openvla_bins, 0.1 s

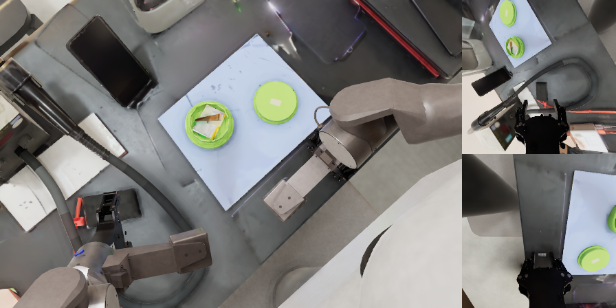R 161 13 1043, 0 19 98, -67 -73 14, 39. L -166 104 925, 2 -24 97, 16 96 23, 69. Camera 1041, 0 -19 -98

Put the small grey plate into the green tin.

128 128 128 128 128 128 87 128 128 128 128 128 128 254
